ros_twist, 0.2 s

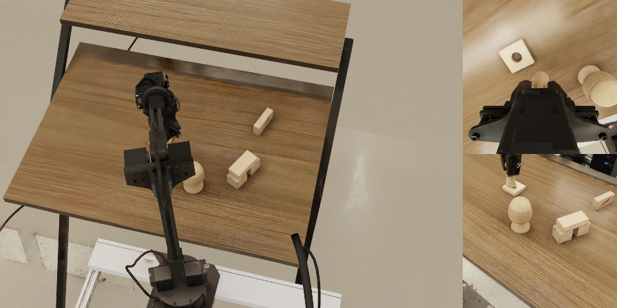R 303 113 89, -2 -1 -100, -48 -88 2, 19. Camera -420 -183 1182, 54 11 -84, 21 -98 0

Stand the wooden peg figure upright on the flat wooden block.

twist: {linear: {x: -0.010, y: -0.145, z: 0.017}, angular: {x: 0.00, y: 0.00, z: 0.00}}
gripper: {position: 0.000}
